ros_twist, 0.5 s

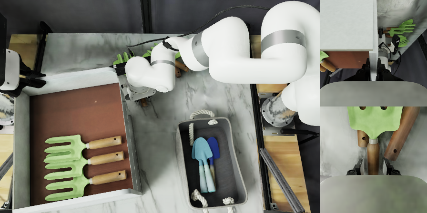R 60 3 21, 5 2 -100, 33 -94 0, 40. L -40 244 395, 11 -63 -77, 98 18 0, 11. Camera -333 -72 1007, 34 0 -94, 1 -100 0

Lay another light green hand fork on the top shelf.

right_twist: {linear: {x: 0.000, y: -0.001, z: 0.017}, angular: {x: 0.00, y: 0.00, z: 0.00}}
right_gripper: {position: 0.000}
left_twist: {linear: {x: 0.000, y: 0.000, z: 0.000}, angular: {x: 0.00, y: 0.00, z: 0.00}}
left_gripper: {position: 0.000}
